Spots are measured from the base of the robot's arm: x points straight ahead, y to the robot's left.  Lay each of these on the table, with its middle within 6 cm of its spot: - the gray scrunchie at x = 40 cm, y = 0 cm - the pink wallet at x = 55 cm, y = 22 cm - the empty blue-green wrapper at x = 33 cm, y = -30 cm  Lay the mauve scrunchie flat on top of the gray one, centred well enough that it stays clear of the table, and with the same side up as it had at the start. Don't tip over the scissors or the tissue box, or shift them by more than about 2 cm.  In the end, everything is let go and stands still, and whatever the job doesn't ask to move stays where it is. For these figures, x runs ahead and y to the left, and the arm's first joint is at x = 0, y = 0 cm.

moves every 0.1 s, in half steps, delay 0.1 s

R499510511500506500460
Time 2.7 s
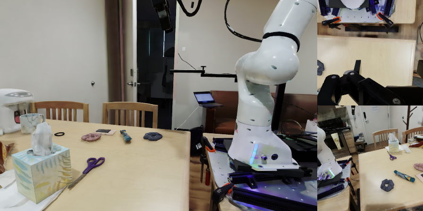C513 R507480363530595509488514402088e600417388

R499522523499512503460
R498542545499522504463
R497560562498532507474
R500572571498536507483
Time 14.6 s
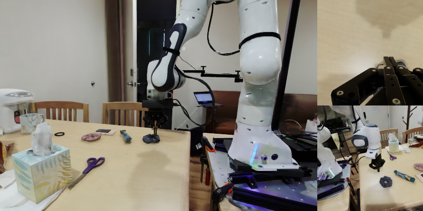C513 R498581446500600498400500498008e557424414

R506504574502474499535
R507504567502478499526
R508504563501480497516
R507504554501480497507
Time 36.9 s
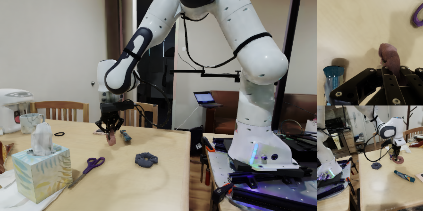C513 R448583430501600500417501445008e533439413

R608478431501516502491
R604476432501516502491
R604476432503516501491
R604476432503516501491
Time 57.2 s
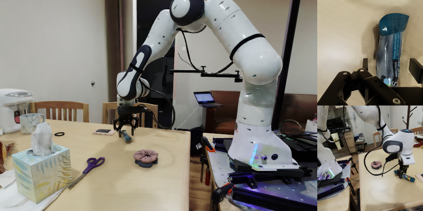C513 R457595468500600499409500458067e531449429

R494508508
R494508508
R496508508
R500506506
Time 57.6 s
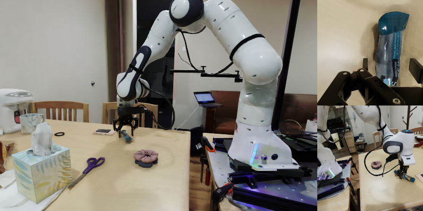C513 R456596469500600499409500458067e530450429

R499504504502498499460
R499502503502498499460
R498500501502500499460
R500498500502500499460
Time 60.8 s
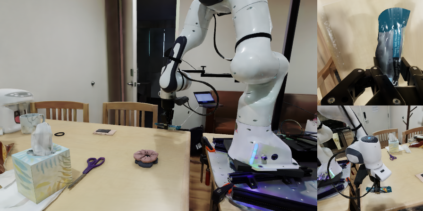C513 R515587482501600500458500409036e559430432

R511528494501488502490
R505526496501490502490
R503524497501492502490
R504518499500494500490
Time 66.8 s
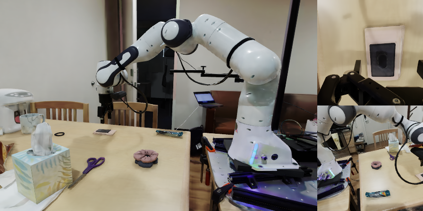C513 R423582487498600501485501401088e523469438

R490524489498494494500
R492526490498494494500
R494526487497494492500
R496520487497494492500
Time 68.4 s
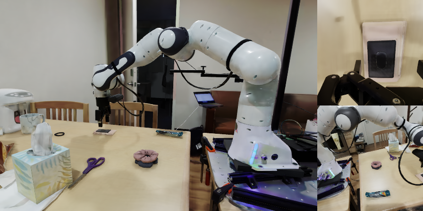C513 R420587487500600501488501401088e520477438

R501500496
R501500496
hold
hold
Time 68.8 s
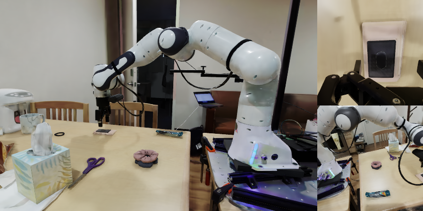C513 R420587487500600500487500401088e520477438

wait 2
R503514501500498500500
R503528503500496500500
R503542503
R499548504
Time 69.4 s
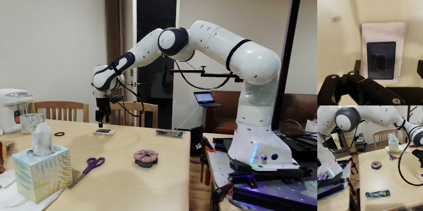C513 R421589486501600499489500401088e520478438

R494538506
R488532508
R484526509504498505500
R484524509504498505500
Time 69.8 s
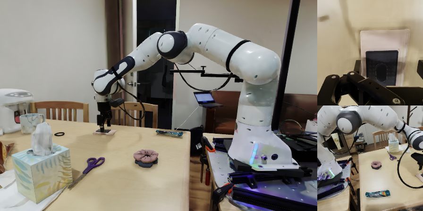C513 R423594486503600498489499401088e520480438

R484518509504498505500
R484518509504500505500
R484520509504500507500
R484522509504500507500
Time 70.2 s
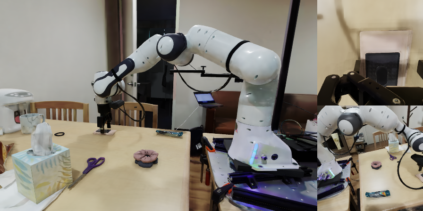C513 R423596486503600498490499401088e519482438

R484522509504500505500
R486516509504500505500
R485510511504500505500
R484506509504500505500
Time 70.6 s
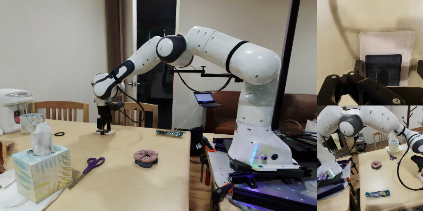C513 R423599486503600499490499401088e519484438

R486504509504500505500
R486504509504500505500
R488504508504500505500
R488504508504500505460
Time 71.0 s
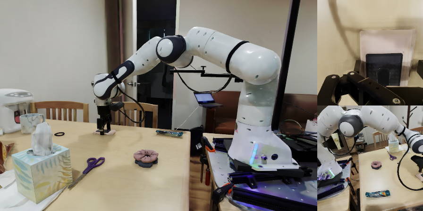C513 R422599486501600499490499401088e519484438

R492504507503500503460
R495502504503500501460
R497502503502500499460
R499502503502500499460
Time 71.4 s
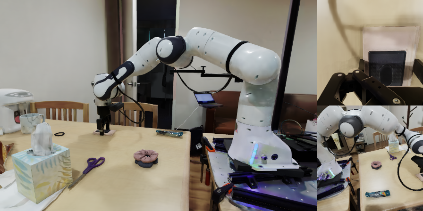C513 R421599487500600500490500401077e519485438

R499502503502500499460
hold
hold
hold
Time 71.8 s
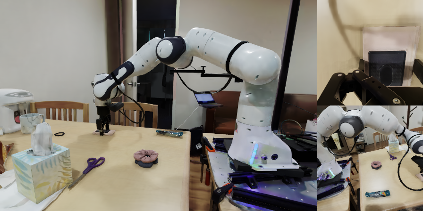C513 R420599487500600500490500401077e519485438

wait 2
R503486501
R504470501
R506442498500498500490
R508416493497494499490
R522402476497488499490
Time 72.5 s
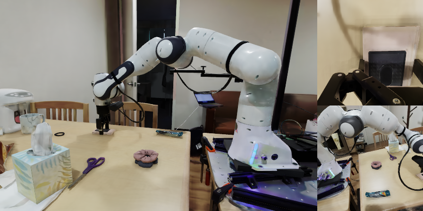C513 R419597488499600502490501400077e519484438

R542398455497484497490
R563422424494480496490
R576444405494476494490
R582462397494476496490
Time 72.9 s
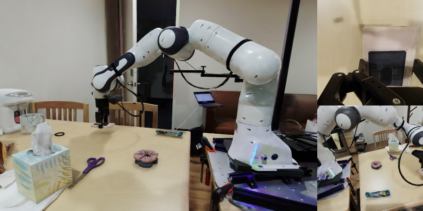C513 R420587485499600503496502400077e520475436

R582474393495476497490
R579476390496476499490
R577474390497476499490
R574472391497476499490
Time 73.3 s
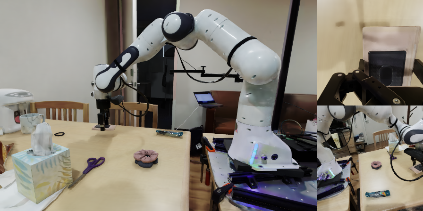C513 R427587470499600501507501400077e524462433

R572468392497476499490
R569468395497476499490
R566468394500474500490
R564470395500474500490
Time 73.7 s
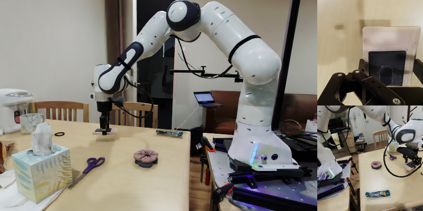C513 R432587457500600500515500401077e527455430

R563470397500476500490
R563470397500476500490
R561470398500476500490
R558470403500476500490
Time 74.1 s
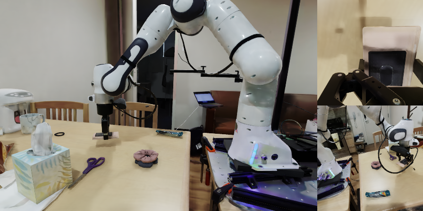C513 R438587441500600500527500404077e529448425

R558470403500476500490
R558470403501476502490
R557472405503476501490
R557472403503476501490
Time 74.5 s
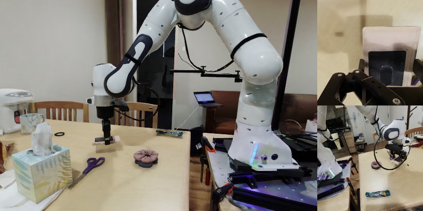C513 R442587429500600499535499406077e530445421

R555472404503476501490
R553470407501478502490
R551470407501484502490
R551470407503490501490
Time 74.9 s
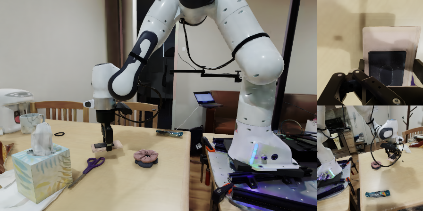C513 R447587415500600499545499411077e532441416

R550472410503494501490
R547472407
R547472407
R544472410
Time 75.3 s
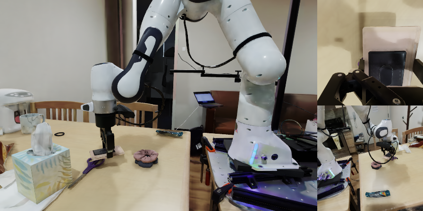C513 R452586401501600499548499413077e533439411

R542472410
R539472409
R538472412
R531474410
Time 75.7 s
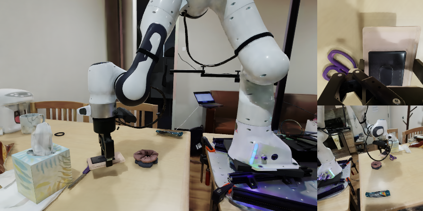C513 R455586385501600499549499413077e533437405

R525474410
R522474413
R507480418
R493486422
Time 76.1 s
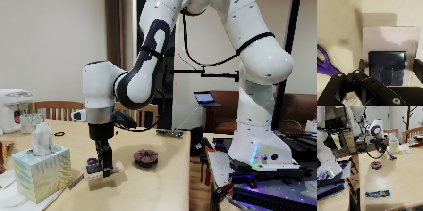C513 R457586372501600499549499413077e532437400

R483502436
R481520447
R484538465
R489544480
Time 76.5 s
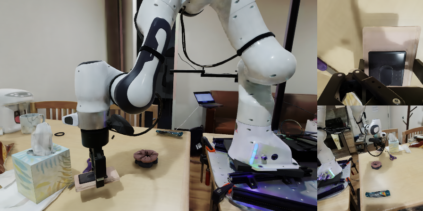C513 R456587362499600499549500413077e530439396

R492534490
R492528494
R492520496
R494514496
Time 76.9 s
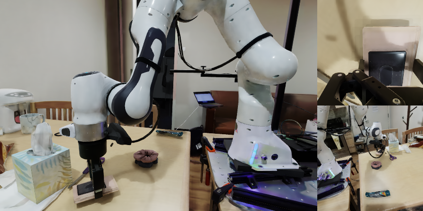C513 R455594360501600500549499413077e526444395

R496508495
R496508495
R496506495
R496508495
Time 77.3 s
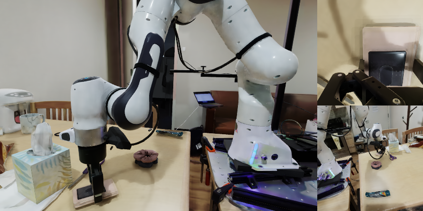C513 R455597360501600500549500413077e524446394

R499508496
R499504496
R499498496
R499496496
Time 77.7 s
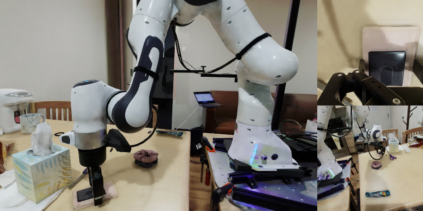C513 R455599360500600500549500413077e523447394

R499496496
R499496496
R499496496
R499496496
R499496496
R501496497
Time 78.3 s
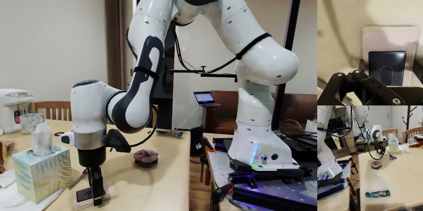C513 R454599360500600500549500413077e523447394

hold
hold
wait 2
R503498501
R503496501500500500514
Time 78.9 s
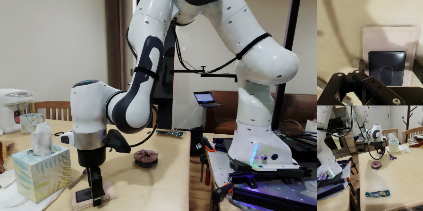C513 R454599359500600500549500413077e523447393

R503496501500500500511
R503496501500500500511
R503496501500500500505
R503482501
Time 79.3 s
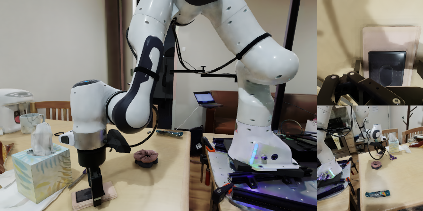C513 R454599359499600500549500413088e523447393

R503470501
R503446503
R507426502
R514412504
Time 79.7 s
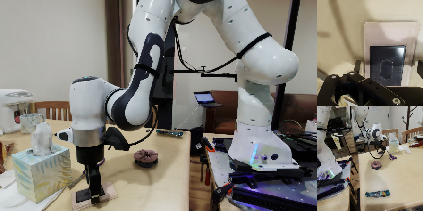C513 R452595359497600500549501413088e524445393

R520404508502500493500
R522404510501500491500
R525404511499498492500
R524406509499498492500
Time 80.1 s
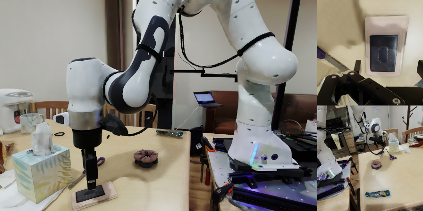C513 R451583358497600501548502412088e531438394

R525408511499496492500
R524422509500496494500
R521434508500496494500
R523460507497498492500
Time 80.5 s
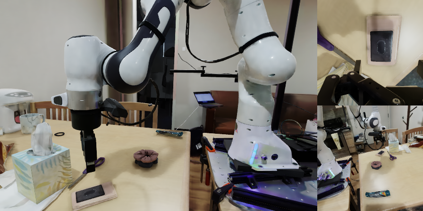C513 R452569359497600501548503412088e538432394

R523478505497498492500
R521490506497498492500
R518496504497496492500
R516496503497496492500
